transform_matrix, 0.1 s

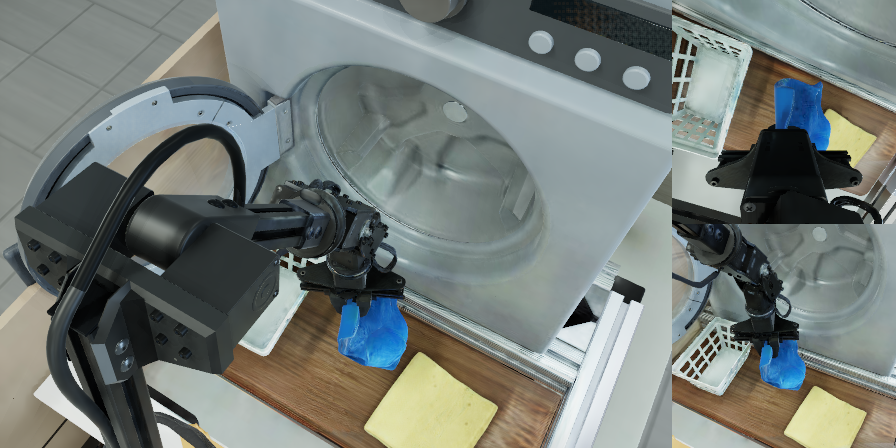R 264 2 111, 10 -1 -100, 40 -92 5, 5. Camera -6 -139 715, 47 28 -84, 51 -86 0
matrix: 0.913 0.396 0.097 0.264 0.399 -0.917 -0.012 0.002 0.085 0.050 -0.995 0.111; gripper: 0.005

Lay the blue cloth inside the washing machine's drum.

matrix: 0.839 0.513 0.183 0.273 0.525 -0.851 -0.020 -0.002 0.146 0.113 -0.983 0.136; gripper: 0.000
